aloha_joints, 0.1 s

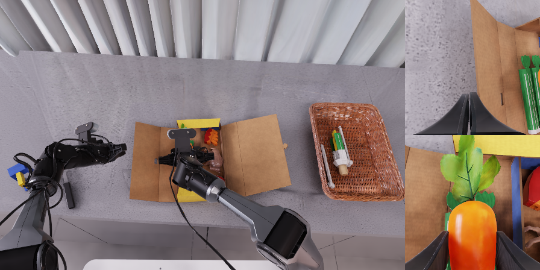R joints 53 119 -96 -35 50 63, 385 44 51, 62 7 -78, 10 -99 -1, 37. L joints 11 91 -62 -46 52 26, 370 239 84, 46 -47 -75, -1 -85 53, 0. Camera -3 -10 854, 49 0 -87, 1 -100 0
[0.195, 1.583, -1.077, -0.802, 0.911, 0.447, 0.00, 0.925, 2.081, -1.678, -0.609, 0.873, 1.102, 0.37]

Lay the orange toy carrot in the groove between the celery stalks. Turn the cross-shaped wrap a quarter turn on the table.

[0.195, 1.583, -1.077, -0.802, 0.911, 0.447, 0.00, 0.925, 2.096, -1.666, -0.607, 0.859, 1.113, 0.00]
